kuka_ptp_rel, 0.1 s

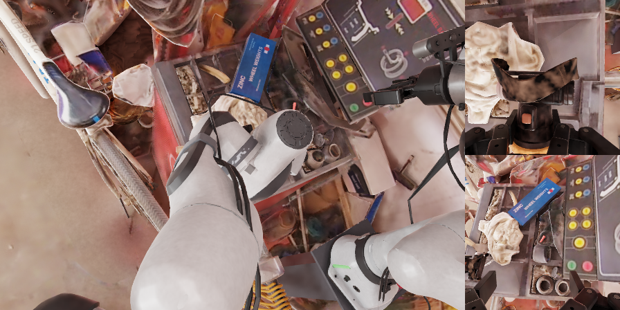R joints -3 -64 -8 -162 -3 126 -8, 349 -438 390, 48 1 -88, 0 -100 -1, 88. L joints -51 28 -7 -107 15 146 28, 388 -191 133, 19 -13 -97, -97 10 -20, 43. Camera 209 153 929, 23 -35 -91, -45 -86 22

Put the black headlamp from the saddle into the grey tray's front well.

L: PTP_REL {A1 -0.96, A2 2.11, A3 0.14, A4 1.08, A5 0.63, A6 1.07, A7 -1.02}
L: GRIP(2.5)
